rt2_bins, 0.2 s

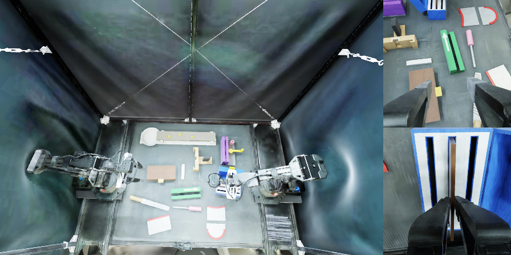R -20 -231 81, 0 0 -100, 99 -12 0, 4. L -12 215 313, -5 -78 -62, -100 7 0, 40. Camera -218 -1 1239, 44 -1 -90, 2 -100 2

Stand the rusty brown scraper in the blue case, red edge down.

0 128 128 129 128 128 128 181 128 128 128 128 129 128 91
